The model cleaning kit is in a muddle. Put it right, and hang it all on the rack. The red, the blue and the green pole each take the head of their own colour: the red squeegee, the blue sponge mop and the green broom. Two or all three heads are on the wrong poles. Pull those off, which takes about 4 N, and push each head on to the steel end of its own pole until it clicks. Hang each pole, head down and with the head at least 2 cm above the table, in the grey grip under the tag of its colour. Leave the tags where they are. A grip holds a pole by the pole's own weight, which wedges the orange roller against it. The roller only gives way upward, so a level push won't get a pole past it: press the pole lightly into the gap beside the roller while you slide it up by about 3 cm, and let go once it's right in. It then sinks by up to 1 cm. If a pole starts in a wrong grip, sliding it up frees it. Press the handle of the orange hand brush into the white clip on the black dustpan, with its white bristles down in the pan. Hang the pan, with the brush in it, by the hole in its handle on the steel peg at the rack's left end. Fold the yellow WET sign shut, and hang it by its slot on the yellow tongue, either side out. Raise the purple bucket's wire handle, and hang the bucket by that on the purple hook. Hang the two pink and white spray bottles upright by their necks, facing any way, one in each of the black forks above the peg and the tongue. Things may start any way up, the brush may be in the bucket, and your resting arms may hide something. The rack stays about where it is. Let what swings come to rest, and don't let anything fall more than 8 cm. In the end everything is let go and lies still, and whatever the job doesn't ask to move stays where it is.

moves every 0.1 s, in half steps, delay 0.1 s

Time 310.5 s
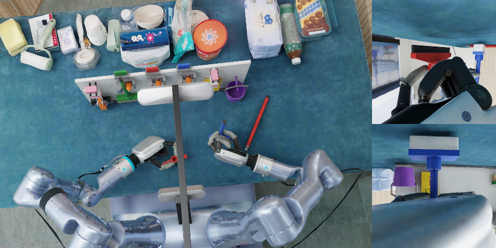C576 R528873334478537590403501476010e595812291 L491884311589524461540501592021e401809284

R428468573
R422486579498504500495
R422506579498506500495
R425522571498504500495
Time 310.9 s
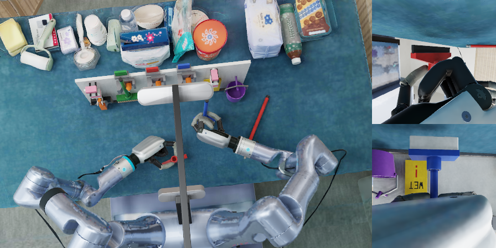C576 R514869349482539590402501480010e589809300 L491884311589524461540501592021e401809284

R429530567498504502495
R447524549
R461514530
R482506516
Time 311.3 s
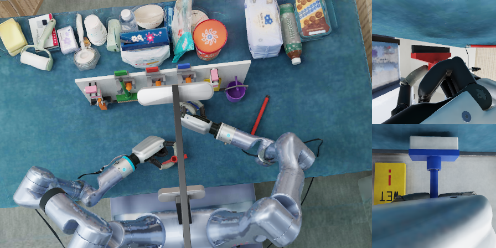C576 R502875361484541590402500482010e577815303 L491884311589524461540501592021e401809284

R493498505
R498496500
R498496500
R498496502
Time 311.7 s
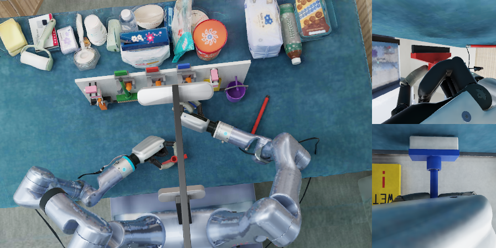C576 R501876362484541590402500482010e575816303 L491884311589524461540501592021e401809284

R500496502
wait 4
R497500510500506498495
R496500520500512498495
R498498520498508500495
R498498516
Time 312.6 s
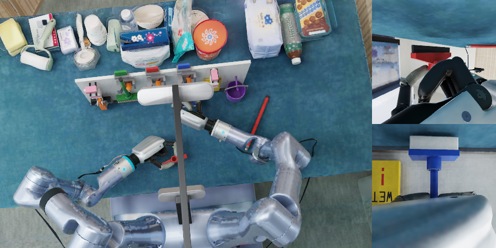C576 R500875365488540591401501487010e575815304 L491884311589524461540501592021e401809284

R497490510
R499480506
R501476506
R501476506
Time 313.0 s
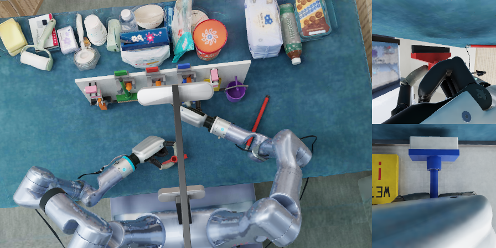C576 R500872366488541591401501487010e576813305 L491884311589524461540501592021e401809284

R499478510
R499482512
R499486514
R498484516
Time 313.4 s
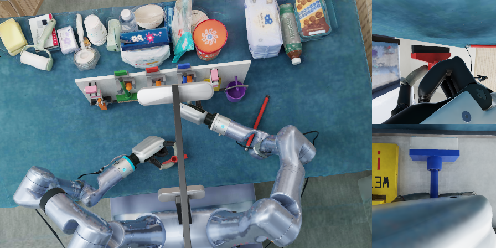C576 R500868368488541591401501487010e577809307 L491884311589524461540501592021e401809284

R499490512
R500498504
hold
hold
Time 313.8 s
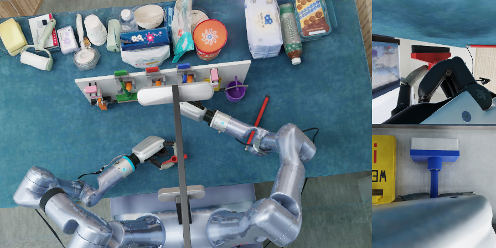C576 R499866370488540591401501487010e577808308 L491884311589524461540501592021e401809284

R500502502
R500502504
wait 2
R500500502500500500516
R500500502500500500516
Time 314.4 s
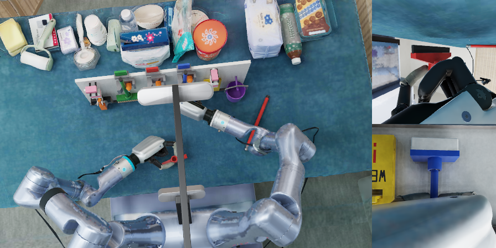C576 R499866370488541591401501487010e577808308 L491884311589524461540501592021e401809284

R500500500500500500508
hold
hold
hold
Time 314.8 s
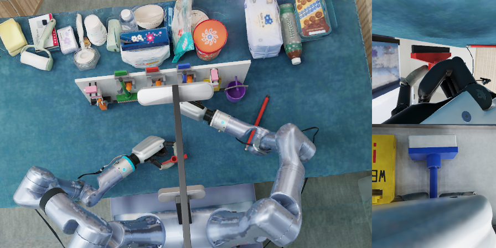C576 R499866370488540591401501487015e577808308 L491884311589524461540501592021e401809284

R501496490500500500508
R502490478500500500508
R506488464498500500506
R508486459
R523498468486504501500
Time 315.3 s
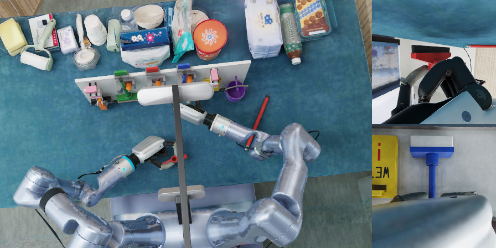C576 R499863365488540591401501487019e580805307 L491884311589524461540501592021e401809284

R538514480476506502500
R569532475455512504505
R590544461437518508505
R605546458431520507506
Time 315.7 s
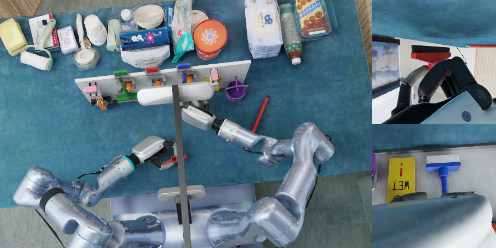C576 R506866360491557581400495492020e587800306 L491884311589524461540501592021e401809284

R607548454429520507506
R609546457431520505506
R607546456431520505505
R607546456431518505506
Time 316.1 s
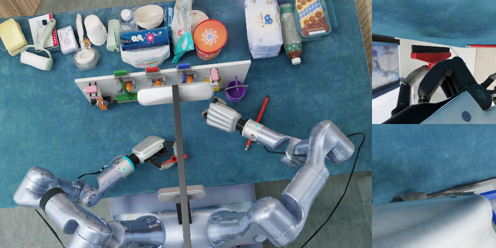C576 R527875351494591540402488513023e595787305 L491884311589524461540501592021e401809284

R607546458433516505505
R604546460435514506505
R601544458437514506505
R574536465455508504505
